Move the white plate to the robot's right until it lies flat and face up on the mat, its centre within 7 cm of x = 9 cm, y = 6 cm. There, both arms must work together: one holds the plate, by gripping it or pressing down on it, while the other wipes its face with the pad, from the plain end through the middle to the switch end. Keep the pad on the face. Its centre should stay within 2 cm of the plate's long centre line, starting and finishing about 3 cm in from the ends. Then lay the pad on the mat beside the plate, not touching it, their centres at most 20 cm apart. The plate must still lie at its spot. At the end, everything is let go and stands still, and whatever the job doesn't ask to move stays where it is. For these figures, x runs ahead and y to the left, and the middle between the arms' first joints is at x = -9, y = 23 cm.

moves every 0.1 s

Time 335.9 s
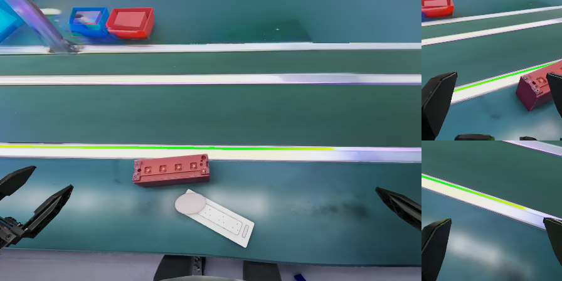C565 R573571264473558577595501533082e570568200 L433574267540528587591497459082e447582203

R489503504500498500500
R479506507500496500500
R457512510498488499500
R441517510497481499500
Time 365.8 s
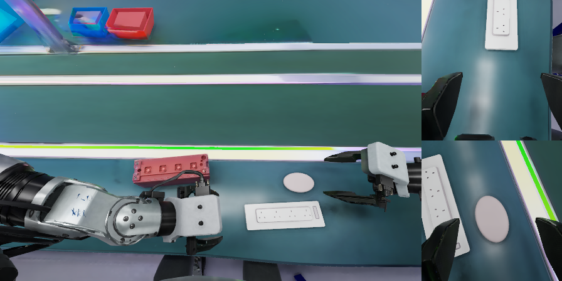C565 R560596271432570521530502595067e581533230 L505597251571570503505499400072e432544257

L501498497e496509494
L501498497e496509494
L501498497e496509494
L501498497e496509494
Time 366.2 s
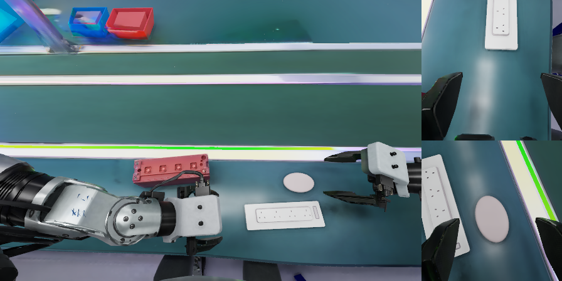C565 R560596271432570521530502595067e581533230 L505597251571570503505499400072e432544257

L501498497e496509494
L501498497e496509494
L501498497e496509494
L501498497e496509494
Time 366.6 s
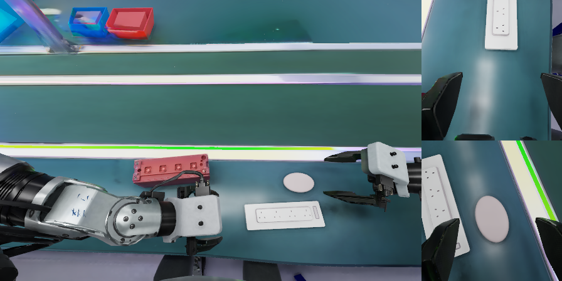C565 R560596271432570521530502595067e581533230 L505597251571570503505499400072e432544257

L501498497e496509494
L501498497e496509494
L501498497e496509494
L501498497e496509494
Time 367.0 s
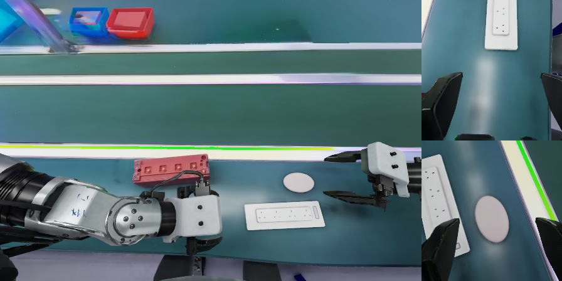C565 R560596271432570521530502595067e581533230 L505597251571570503505499400072e432544257

L501498497e496509494
L501498497e496509494
L501498497e496509494
L501498497e496509494
L501498497e496509494
L501498497e496509494
L501498497e496509494
done
